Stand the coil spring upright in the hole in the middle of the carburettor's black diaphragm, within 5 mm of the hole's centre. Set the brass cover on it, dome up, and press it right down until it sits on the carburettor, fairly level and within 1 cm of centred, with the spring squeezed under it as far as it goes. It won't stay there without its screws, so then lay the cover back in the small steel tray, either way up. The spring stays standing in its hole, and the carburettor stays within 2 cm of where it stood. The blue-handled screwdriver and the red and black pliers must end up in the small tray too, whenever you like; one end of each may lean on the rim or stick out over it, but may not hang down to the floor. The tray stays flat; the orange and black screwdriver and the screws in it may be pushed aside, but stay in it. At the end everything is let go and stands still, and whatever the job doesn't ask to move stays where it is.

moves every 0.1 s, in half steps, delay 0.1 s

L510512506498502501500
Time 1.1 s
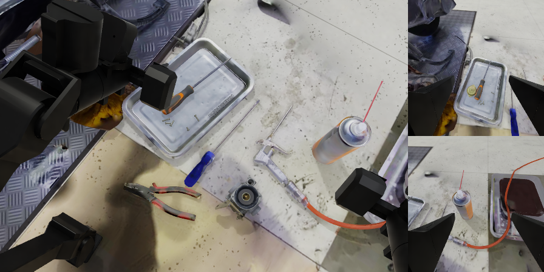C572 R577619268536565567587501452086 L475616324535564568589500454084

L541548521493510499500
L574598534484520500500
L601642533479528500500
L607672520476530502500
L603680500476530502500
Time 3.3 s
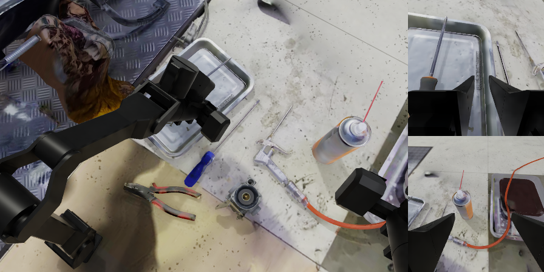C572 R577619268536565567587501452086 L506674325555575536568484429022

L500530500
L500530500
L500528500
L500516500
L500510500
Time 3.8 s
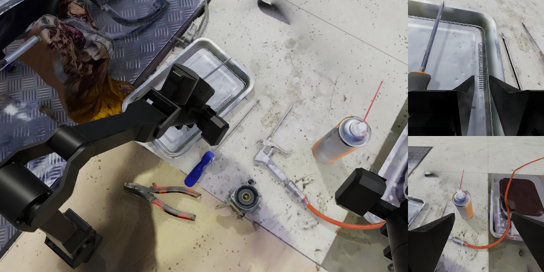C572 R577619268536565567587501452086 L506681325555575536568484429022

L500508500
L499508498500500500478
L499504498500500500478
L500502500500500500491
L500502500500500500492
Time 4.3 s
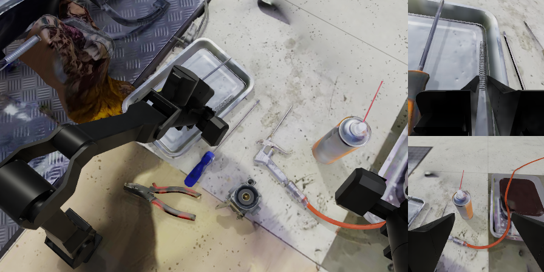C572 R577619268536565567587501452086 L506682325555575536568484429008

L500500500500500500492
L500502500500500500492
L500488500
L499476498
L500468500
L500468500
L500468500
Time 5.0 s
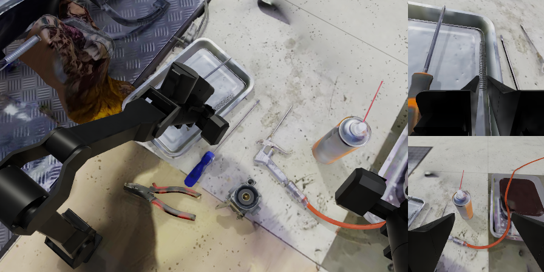C572 R577619268536565567587501452086 L505678325555575536568484429008

L500468500
L501470502
L501484502
L501494502
hold
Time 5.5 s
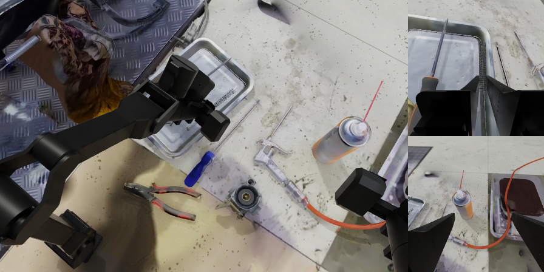C572 R577619268536565567587501452086 L505672325555575536568484429008

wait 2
L502498499
L503496498497498499492
L504496495494496497492
L507494492492492493492
L508492489489490492492
L508490486488488491492
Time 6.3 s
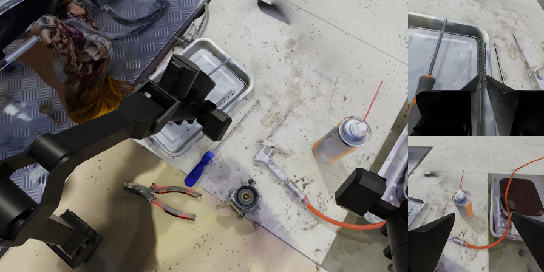C572 R577619268536565567587501452086 L507671324556575535570479432008

L511488483485486490492
L512488480483484489492
L513484479479482487492
L515482478478480485492
L518480474475480484492
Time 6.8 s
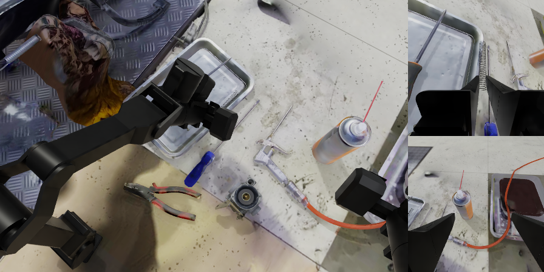C572 R577619268536565567587501452086 L509668319558575532576463447008

L516480471473478485492
L515480469472476483492
L517478468471476484492
L517480468468476483492
L516478466465474483492
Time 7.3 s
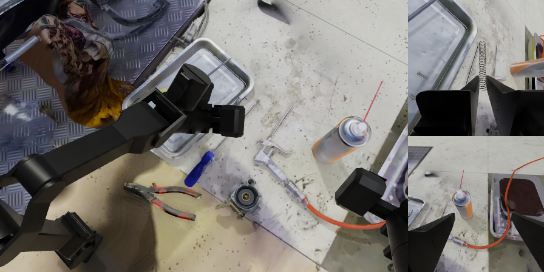C572 R577619268536565567587501452086 L514663312562573527578443474008

L516476463465472483492
L514476463463472484492
L513478461462472485492
L513478461462472485492
L512476459460472486492
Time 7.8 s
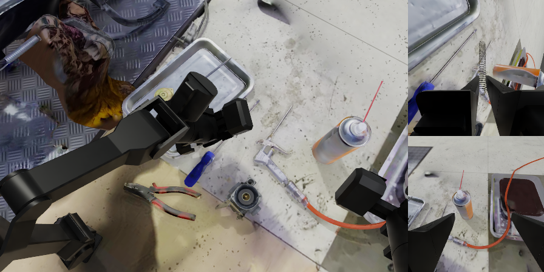C572 R577619268536565567587501452086 L518657302567571520570430517008

L512476459460472486492
L510476460460474486492
L509476458458474487492
L507478459457474489492
L505480460458474491492
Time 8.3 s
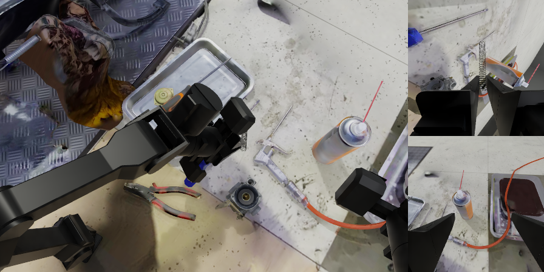C572 R577619268536565567587501452086 L520651293571570513555434552008

L505478460460474490492
L504478461460474490492
L501480461461476492492
L500482463460478495492
L501482465462478494492
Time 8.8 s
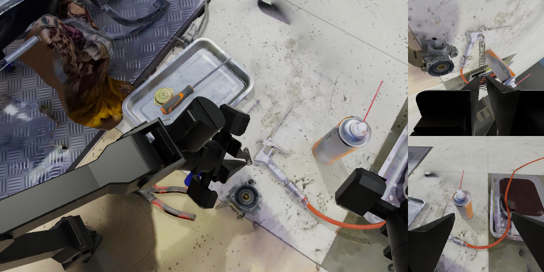C572 R577619268536565567587501452086 L521646284574567507535454582008

L502482467465478494492
L500484468466480496492
L497486470469482497492
L497486474470484496492
L497488474471484498492
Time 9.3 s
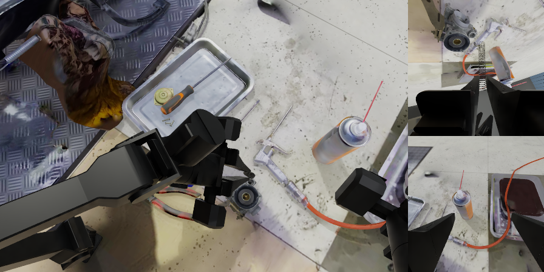C572 R577619268536565567587501452086 L521642276576565501517479596008

L498490476474486498492
L497490479477488499492
L497490483481490499492
L498492485484492500492
L499496489488492500492
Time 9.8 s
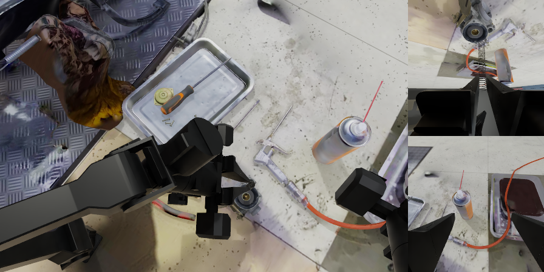C572 R577619268536565567587501452086 L521640271576564496506499600008

L498496492490494499492
L499496494495498498492
hold
hold
hold
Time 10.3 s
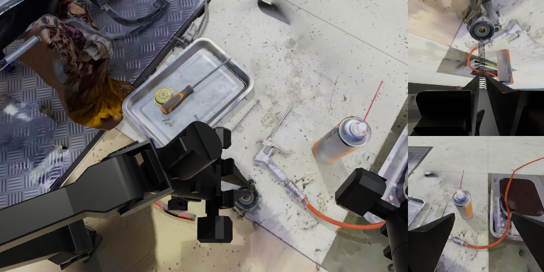C572 R577619268536565567587501452086 L521639269577563495503504600008

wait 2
L503516501501500502492
L507542501505500504492
L509548500506500503493
L506526499
L501506502
hold
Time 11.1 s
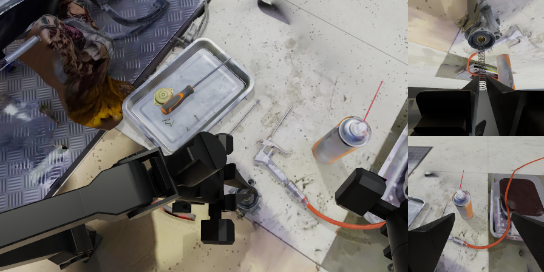C572 R577619268536565567587501452086 L522645269576565497503502600008

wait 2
R509500495 L500502500
R517500490 L500506500
R517500490
R514500492 L501504502
R514500492 L500508500
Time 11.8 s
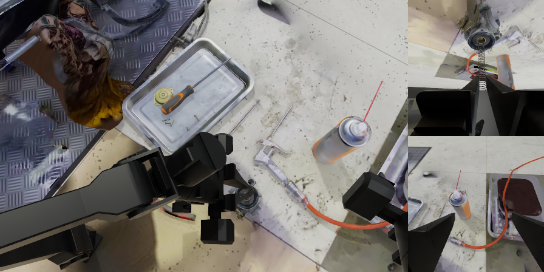C572 R579619267536565567587502451086 L522646269576565497503502600008

R516502491 L500510500
R514500492 L500510500
R512500493 L500506500
R512500493 L500506500
R507498496 L500504500
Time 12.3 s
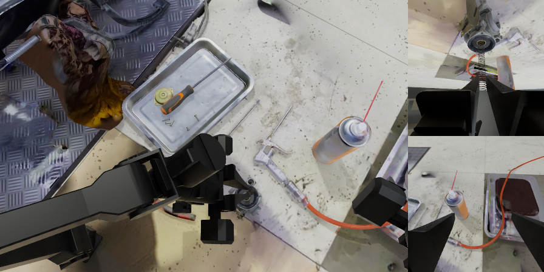C572 R583619265536565567587502451086 L522648269576565497503502600008

R505500497 L500506500
R507500496 L502508499
R507502496 L502510499
R507500496 L500510500
R505500497 L500510500
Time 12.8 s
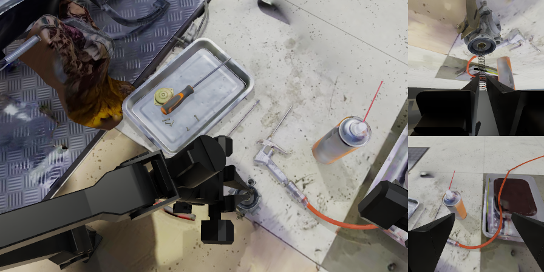C572 R584619264536565567587502451086 L522649269576565497503502600008

R508500498 L500510500
R507500496 L501510502
R507500496 L501510502
R507500496 L500512500
R507500496 L500510500
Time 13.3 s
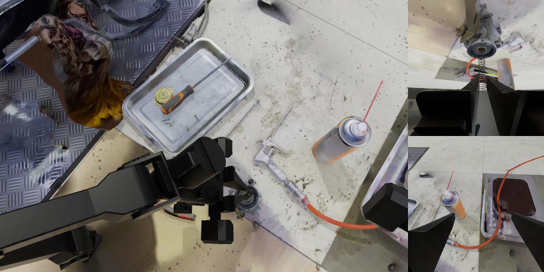C572 R586619263536565567587502451086 L522652269576565497503502600008

R505500497 L500512500
R503500498 L500506500
hold
hold
hold
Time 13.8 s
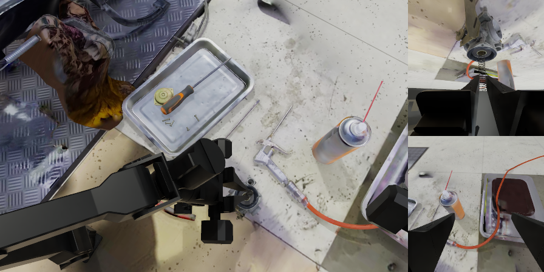C572 R587619263536565567587502451086 L522653269576565497503502600008

hold
L499500498
L496502497
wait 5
L500500500500500500538
L500500500500500500538
L501500497500500500533
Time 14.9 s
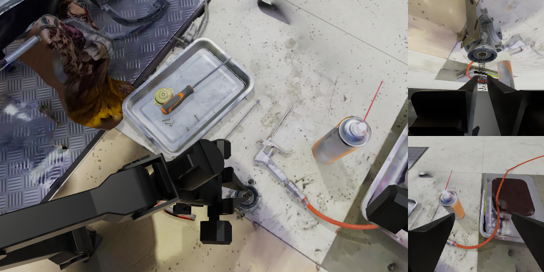C572 R587619263536565567587502451086 L521654269576565497503502600034

L500500500500500500511
hold
hold
hold
L497488499
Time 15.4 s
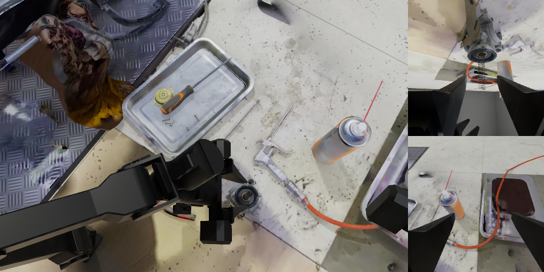C572 R587619263536565567587502451086 L521654269576565497503502600046

L493476499
L490474499
L496486500
L498496501
hold
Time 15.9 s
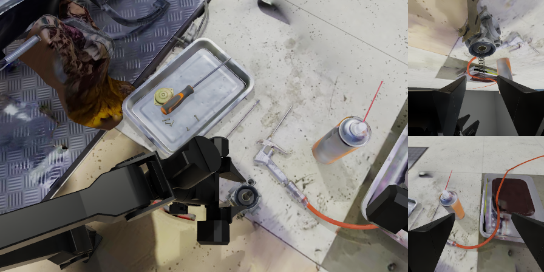C572 R587619263536565567587502451086 L520649269576565497503502600046

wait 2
L495506503502500503500
L478524514507500512500
L454546528514500524500
L428566535520502537500
L407578538522504547500
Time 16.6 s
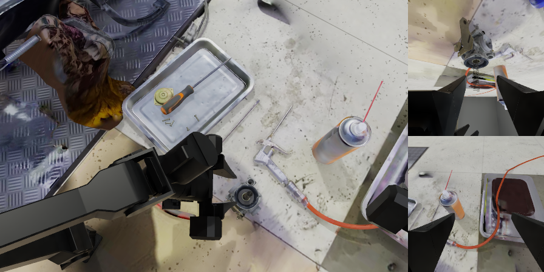C572 R587619263536565567587502451086 L514655272568573501503496600046

L386582533520508553500
L372578525516514558500
L365570513510520559500
L368558502504522557500
L378544490497522552500
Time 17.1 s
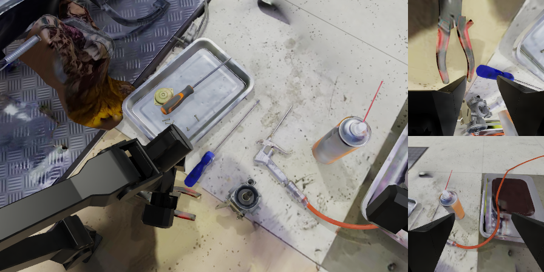C572 R587619263536565567587502451086 L484673278529596506520488597046

L396530485495520544500
L419518486492516532500
L451510490495512519500
L482504496499506507500
hold
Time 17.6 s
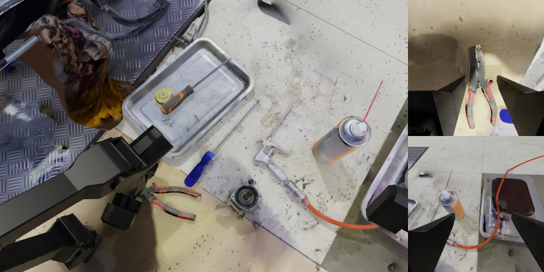C572 R587619263536565567587502451086 L464678275502600500536500593046

hold
hold
hold
L498508497500498500500
L495516491
L497520495
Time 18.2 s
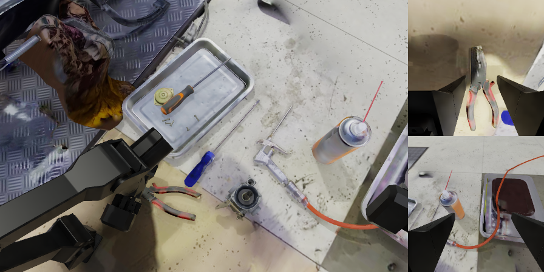C572 R587619263536565567587502451086 L464679275501600500536500593046

L499522498
L501518502
L503512501
L500506500500500500460
L499502498498500501460
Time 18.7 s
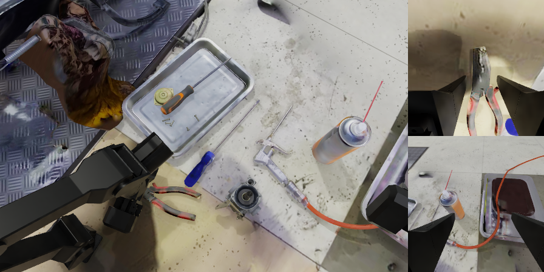C572 R587619263536565567587502451086 L464683274502600500536499593039

L499500498498500501469
L501500502500500500478
L501500502502500499479
L501500502502500499479
L500488500
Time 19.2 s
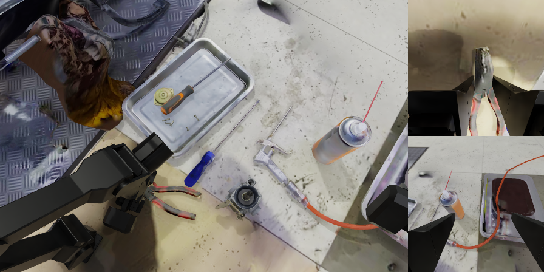C572 R587619263536565567587502451086 L464684274501600500536500593022

L500476500
L500468500
L500470500
L500470500
L500468500
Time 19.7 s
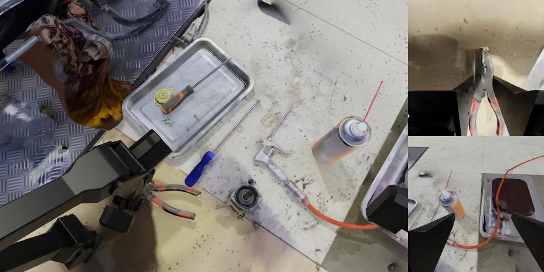C572 R587619263536565567587502451086 L464678274501600500536500593022

L500468500
L500480500
L500492500501546502490
L500498500501594502490
L500500500502618503490
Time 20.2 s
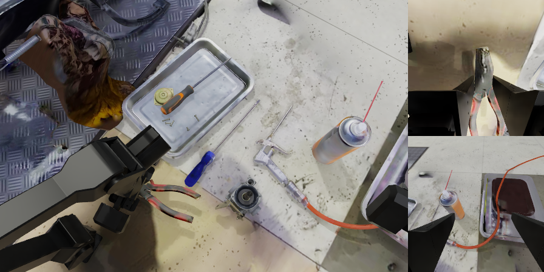C572 R587619263536565567587502451086 L464673274500600500562500579022

L500500500504616503490
L502500499504614503490
L502500499503618501490
L500500500503570501490
L500500500500522500490
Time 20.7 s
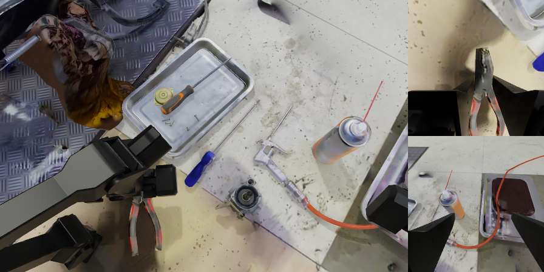C572 R587619263536565567587502451086 L464673274500600501600500502022

hold
hold
hold
hold
L504498503500502500490
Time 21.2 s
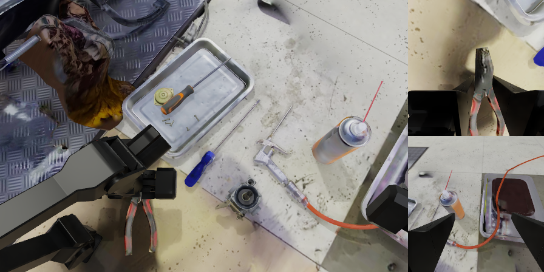C572 R587619263536565567587502451086 L464673274500600501600500499022

L511490512500508500490
L523480526500514500490
L537472541500520500490
L545468553503526501490
L554468564503532501490
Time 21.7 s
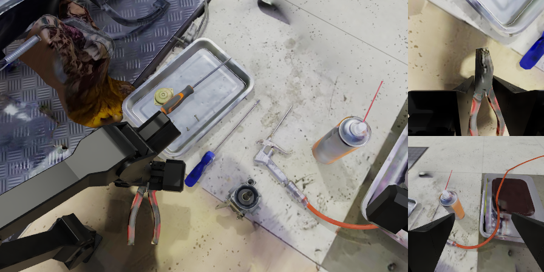C572 R587619263536565567587502451086 L470668282500600501599500486022

L560468574501536502490
L563474581500538500490
L566480587501540502490
L567488591501542502490
L565496592503542501490
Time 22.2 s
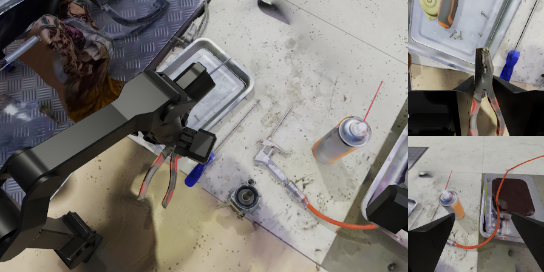C572 R587619263536565567587502451086 L485663300500600501590501457022

L558506592502542499490
L553516587500540500490
L546520579501538502490
L539524570501534502490
L531524560501528502490
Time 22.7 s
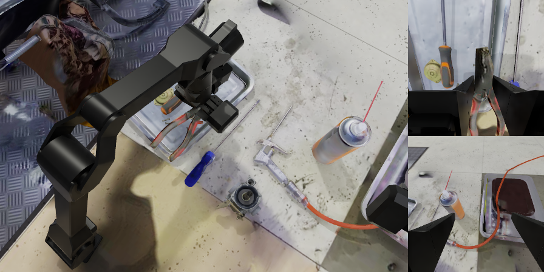C572 R587619263536565567587502451086 L498667322500600502570501429022

L524524548500522500490
L517518534500518500490
L509510520500510500490
L502504508
hold
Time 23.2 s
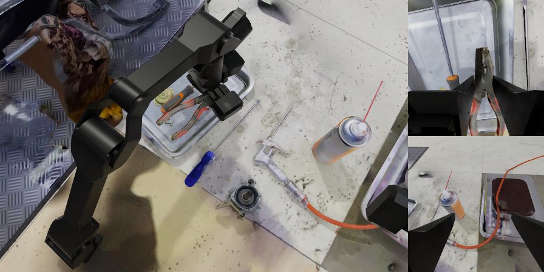C572 R587619263536565567587502451086 L502672331499600501558501418022

hold
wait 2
L500510500
L503522501
L500530500
L500530500
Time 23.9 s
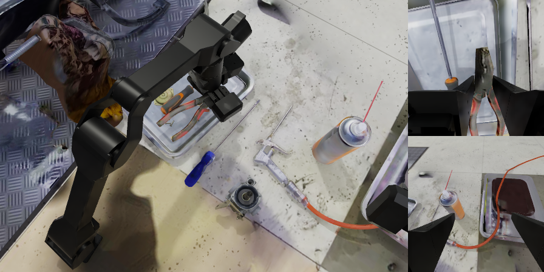C572 R587619263536565567587502451086 L503675331499600501558501418022

L501530502
L503528501
L500518500
L500510500
L500508500
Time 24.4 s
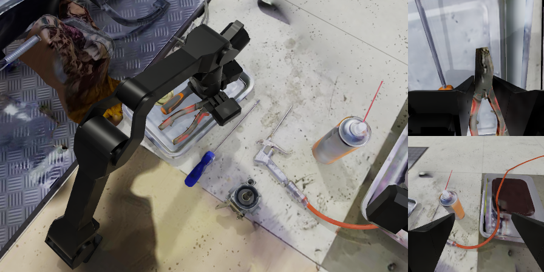C572 R587619263536565567587502451086 L503681331499600501558501418022

L500506500500502500518
L500504500500502500518
L500500500500500500517
hold
hold
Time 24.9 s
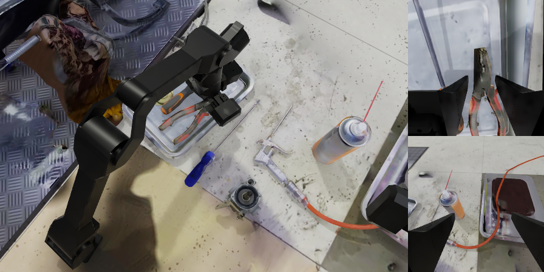C572 R587619263536565567587502451086 L503682331500600501558501418041

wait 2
L500488500
L499476498
L499470498
L499470498
L500482500
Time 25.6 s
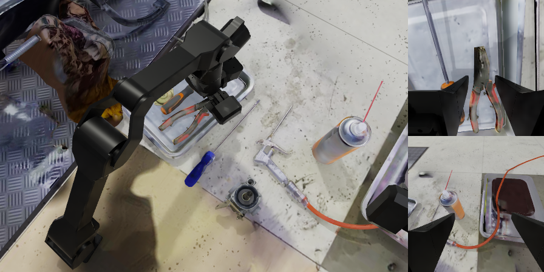C572 R587619263536565567587502451086 L503677331500600501558501418040

L500482500500500500522
L500476500500500500522
L500472500500500500512
L499478498
L500488500
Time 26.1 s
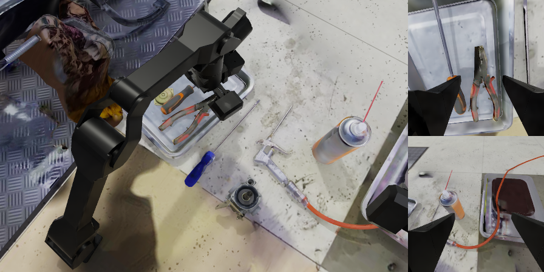C572 R587619263536565567587502451086 L503672331500600501558501418063

hold
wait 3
L498502501500498500500
L492502502500490500500
L486502503500478500500
L479502507500468500500
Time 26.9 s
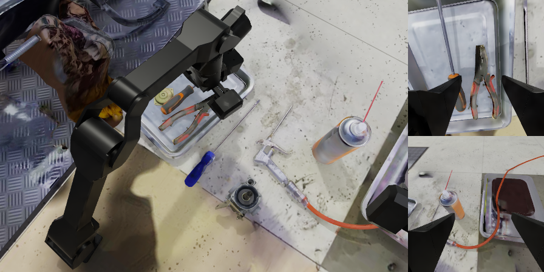C572 R587619263536565567587502451086 L502671331499600501561501421061

L472502511499458498500
L466504512499452498500
L462506514499444498500
L459506513499440498500
L457506513499436498500
